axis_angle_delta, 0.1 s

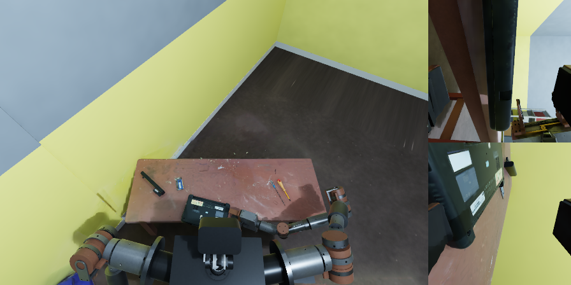R 273 -92 90, 40 88 -26, 11 24 97, 72. L 171 54 17, 97 -24 -6, 6 -1 100, 71. Camera -129 12 1384, 57 1 -82, 3 -100 1

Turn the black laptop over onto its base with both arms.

right position: 0.0 0.0 0.0; gripper: 7.2
left position: 0.0 0.0 0.0; gripper: 7.2
